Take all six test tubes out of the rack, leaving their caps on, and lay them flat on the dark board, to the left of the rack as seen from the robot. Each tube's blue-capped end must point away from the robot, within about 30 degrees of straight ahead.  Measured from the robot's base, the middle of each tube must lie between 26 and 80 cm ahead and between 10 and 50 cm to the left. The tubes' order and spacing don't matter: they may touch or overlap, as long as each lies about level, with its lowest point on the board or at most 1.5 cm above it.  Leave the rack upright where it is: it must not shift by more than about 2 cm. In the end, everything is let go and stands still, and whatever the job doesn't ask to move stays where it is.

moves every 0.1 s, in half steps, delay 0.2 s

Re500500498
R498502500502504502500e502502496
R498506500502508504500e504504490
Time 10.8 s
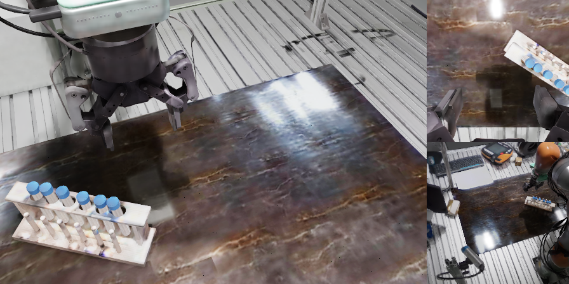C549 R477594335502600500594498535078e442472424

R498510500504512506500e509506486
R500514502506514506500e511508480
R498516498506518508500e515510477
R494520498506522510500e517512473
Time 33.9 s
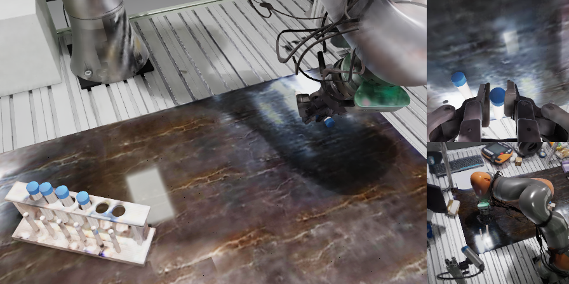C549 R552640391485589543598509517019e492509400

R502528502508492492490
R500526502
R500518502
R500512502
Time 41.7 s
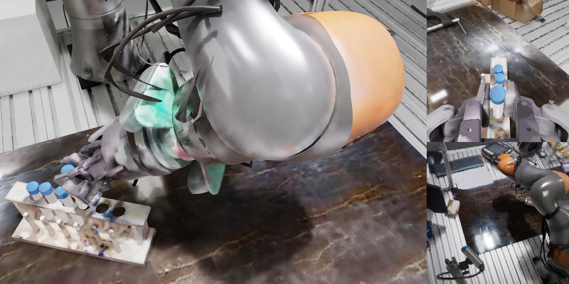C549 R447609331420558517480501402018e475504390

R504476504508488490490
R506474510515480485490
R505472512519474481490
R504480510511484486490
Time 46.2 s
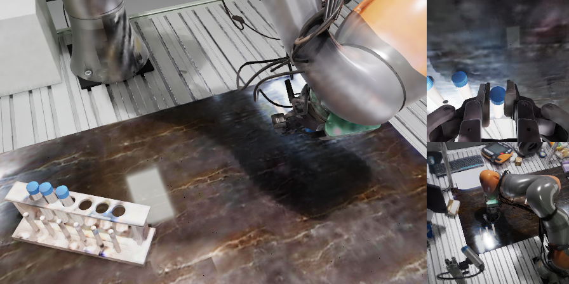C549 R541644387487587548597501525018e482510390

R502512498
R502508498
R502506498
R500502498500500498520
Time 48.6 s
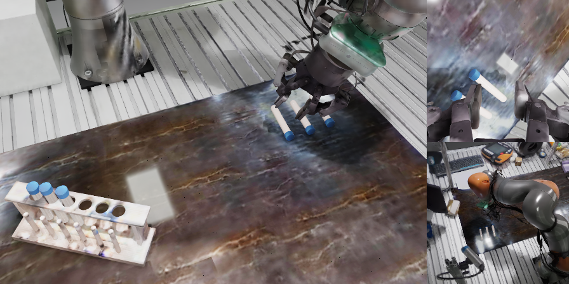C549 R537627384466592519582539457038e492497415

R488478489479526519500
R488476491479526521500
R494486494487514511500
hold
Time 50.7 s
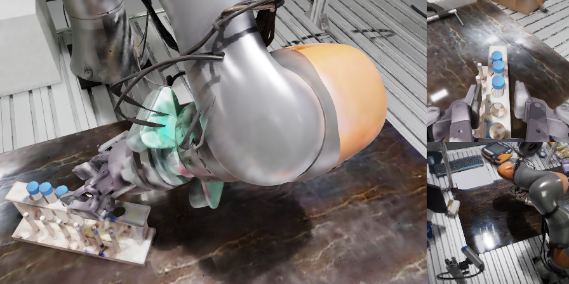C549 R447619332420558517479499402038e476508387

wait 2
R492508504
R482516505
R476522507
R476520505
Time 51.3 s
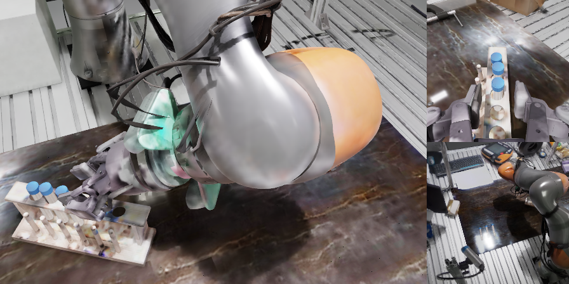C549 R446620333420558517479499402038e475508386

R476520505
R476520505
R480514503
R486508501
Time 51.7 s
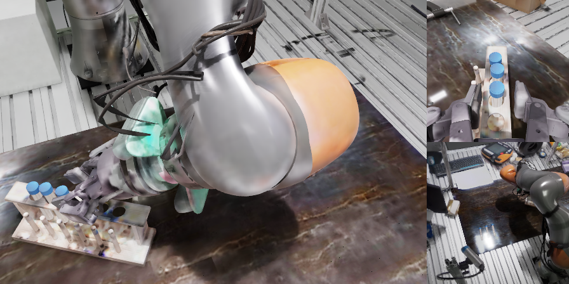C549 R442624334420558517479500402038e474508386

R490504500
R492504500
R494502500500500500462
R496500498500500500462
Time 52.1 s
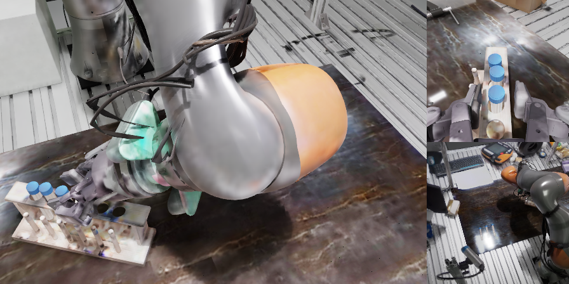C549 R440626334420558517479500402038e473508385

R498498498500500500464
R498496498500500500479
R498484498500500500482
R498472498500500500482
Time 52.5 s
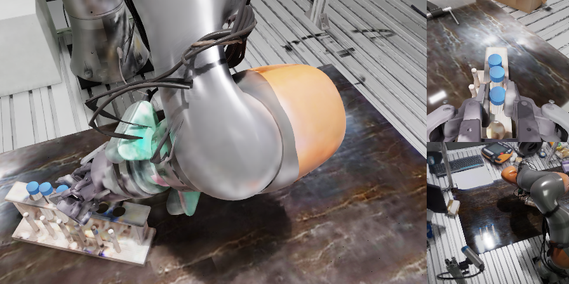C549 R440626334420558517479500402019e473508386

R500466498500500500482
R498466498
R498466498
R498466498
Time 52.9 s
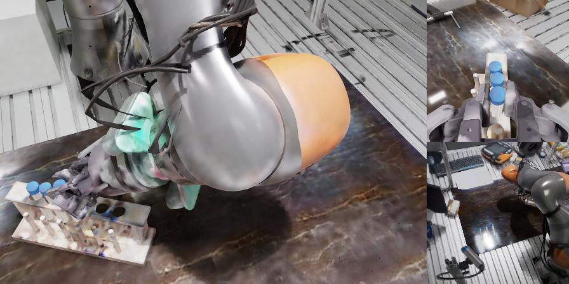C549 R440622334420558517480500402019e472506387

R498472500
R498472500
R498470500
R498468500
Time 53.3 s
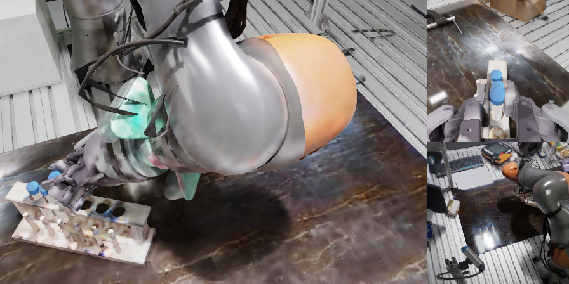C549 R440616334420558517480500402019e471503389

R500466500
R500466498
R500466498
R500472498
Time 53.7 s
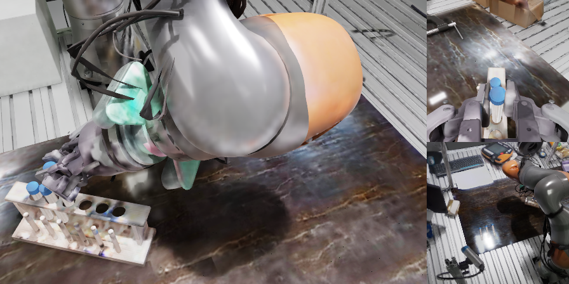C549 R440610334420558517479501402019e470501390

R500474500504494494490
R502474504508488490490
R504472508513480485490
R505472512519474481490
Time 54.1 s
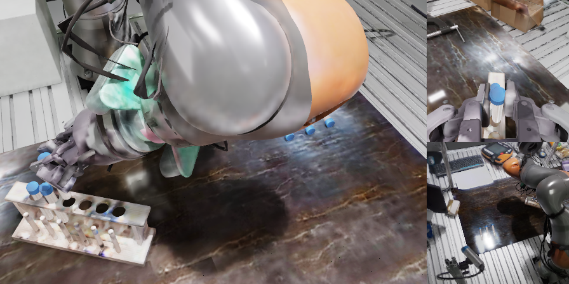C549 R439605334421559516482504402019e468497393

R502480508511484486490
R500490502500496494490
hold
hold
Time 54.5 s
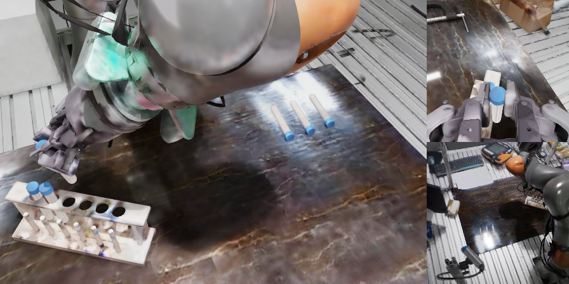C549 R440601336425565512496513401019e463490398

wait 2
R516506505504498498490e506502500
R551522514512488491490e518504505
R601542527523476479490e533504514
R646558543531464469490e545506522
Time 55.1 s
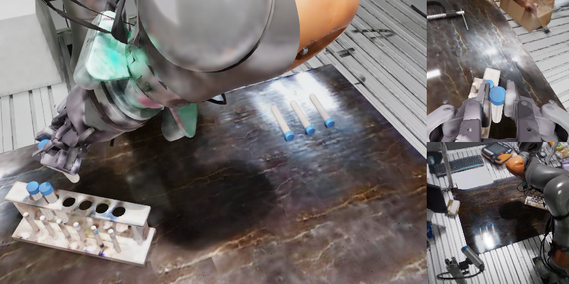C549 R442602337426566512498516401019e463490399

R677564560536456466490e557506529
R698566581538450464490e562508535
R706562598538446462490e564508541
R699554607538446462490e560508545
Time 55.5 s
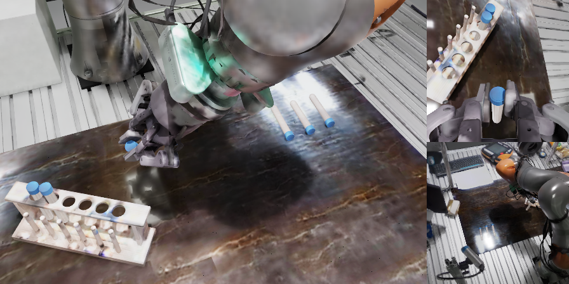C549 R478616350442581512535538414019e473491404

R681544610532450465490e556508545
R651534601525458471490e546508540
R614522585519466479490e536506534
R568514551511480486490e523504521
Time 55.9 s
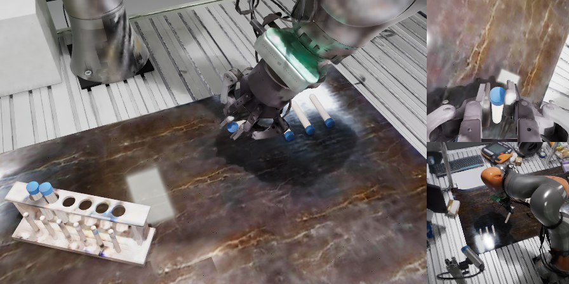C549 R512625370458590515569542441019e482492411

R527506521504492494490e512502509
hold
hold
hold
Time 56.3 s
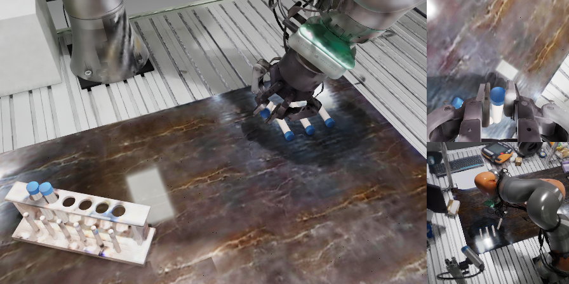C549 R524627379464592517579539453019e486493415

hold
R504512502508488492490
R510522504519478485490
R508524506521476481490
R508526504521476481490
R506524508521476481490
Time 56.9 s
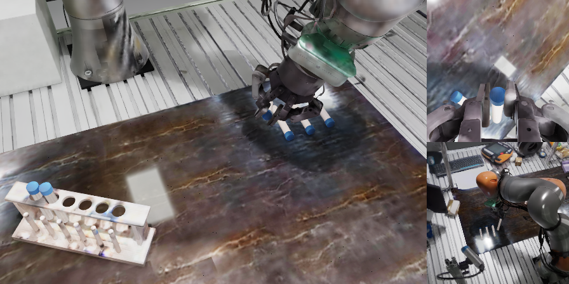C549 R526630379469593521587537466019e485493412

R506526506521476481490
R504526506523476481490
R506526504523476481490
R506528502521476481490
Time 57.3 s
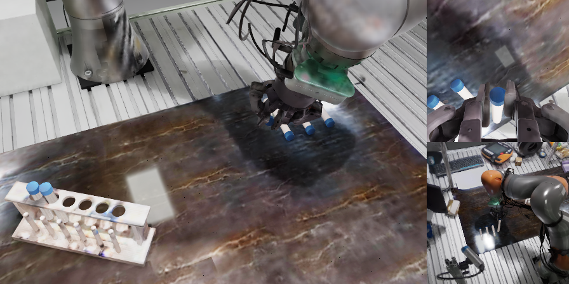C549 R527634381477593530596527489018e481495405

R506528504521476481490
R504526504523476481490
R504526502523476481490
R502528502519482485490
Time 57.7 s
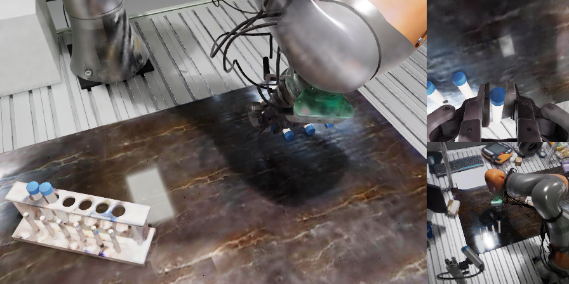C549 R529639382484590540598513512018e478500396

R502528504515486489490
R500526504508492494490
R500524502
R500518502
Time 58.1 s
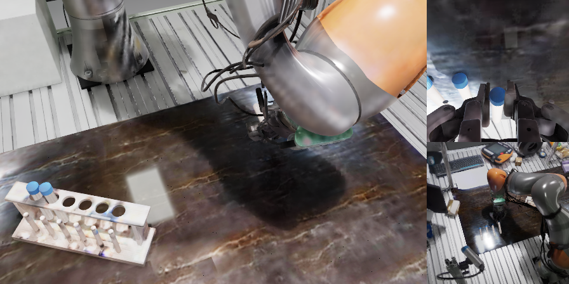C549 R529645382487587548597500526018e476507388

R500512500
R500506500
hold
R500500500500500500520
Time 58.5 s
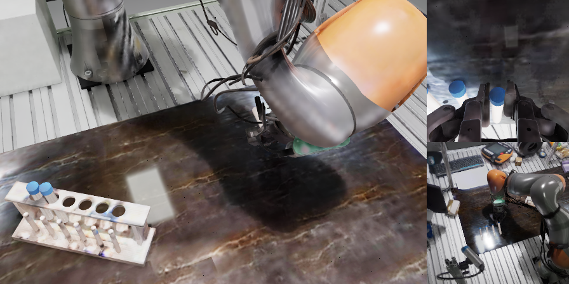C549 R529648382487586549597500526018e476509387

R500498500500500500520
R502486500500500500520
R500474500500500500511
R500470498
